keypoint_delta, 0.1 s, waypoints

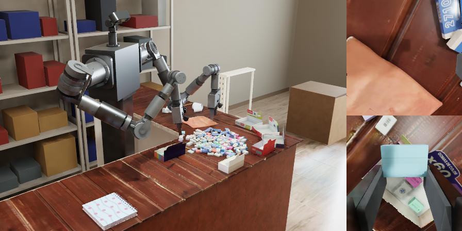R 38 729 1748, 14 99 -4, -8 -3 -100, 27. L 253 779 2132, 0 100 -1, -35 -2 -94, 80. Camera 858, 0 34 94, 100 0 0

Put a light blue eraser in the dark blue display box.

R469524499511500484489501497 L500498498
